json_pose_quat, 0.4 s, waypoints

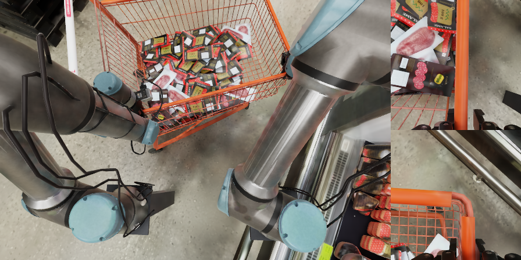R 599 -381 713, 0 -3 -100, -95 -31 1, 25. L 385 257 746, 3 -8 -100, -95 -31 0, 26. Camera 84 -19 1616, 26 5 -97, 3 -100 -5
{"right": {"position": [0.599, -0.381, 0.713], "rotation": [0.013, 0.810, -0.587, 0.010], "gripper": 0.025}, "left": {"position": [0.385, 0.257, 0.746], "rotation": [0.025, 0.810, -0.585, 0.037], "gripper": 0.026}}

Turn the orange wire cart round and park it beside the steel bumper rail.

{"right": {"position": [0.634, -0.405, 0.713], "rotation": [0.010, 0.826, -0.563, 0.012]}, "left": {"position": [0.379, 0.219, 0.745], "rotation": [0.022, 0.827, -0.561, 0.034], "gripper": 0.025}}
